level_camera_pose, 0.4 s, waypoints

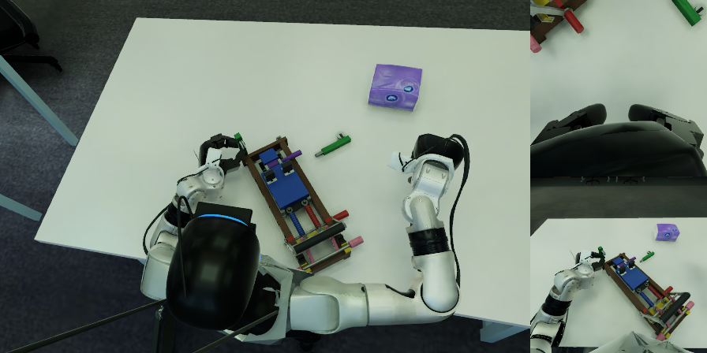R 207 760 377, -28 96 6, 22 1 98, 22, tips -28 71 128, -28 101 122, -56 44 53. L -175 825 506, 84 25 48, -50 1 87, 13, tips 21 73 121, 27 97 122, 53 40 49. Camera 902, -12 88 45, 99 14 0
R552690344472596506522501598022t500500500i500500500m500500500 L456706376584525548450501587013t500500500i500500500m500500500

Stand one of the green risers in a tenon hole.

R552690344472596506522501598029t500501500 L456708376584525548450502587000
